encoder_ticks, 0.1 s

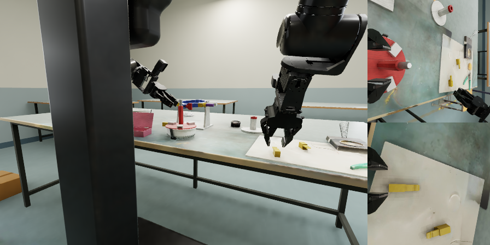R joints 98 -64 -26 -116 -55 -1 -5, 128 -444 57, 48 11 -87, 21 -98 -2, 35. L joints 162 124 114 -129 26 28 -19, 245 -5 148, 7 -80 -59, -100 -8 -1, 44. Camera -479 -451 212, 87 47 -18, 47 -88 0
3165,1325,1747,726,1422,2032,1986,35,3894,3459,3348,578,2343,2368,1829,44

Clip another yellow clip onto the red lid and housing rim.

3160,1325,1744,735,1423,2024,1993,34,3865,3452,3312,584,2362,2347,1847,44
